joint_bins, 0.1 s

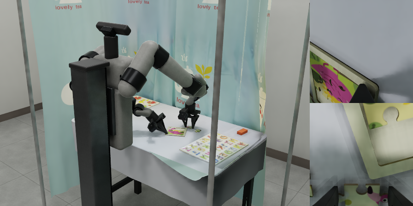R joints -45 17 -48 -63 -74 -67 -53, 474 -82 14, 0 0 -100, -17 99 0, 41. L joints -9 51 -60 -127 -71 5 -36, 326 -35 13, 37 -55 -74, -40 63 -67, 0. Camera -1057 -1129 822, 72 61 -34, 65 -76 0

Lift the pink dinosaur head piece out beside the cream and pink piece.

127 129 127 127 130 128 127 118 128 128 128 128 129 128 129 0
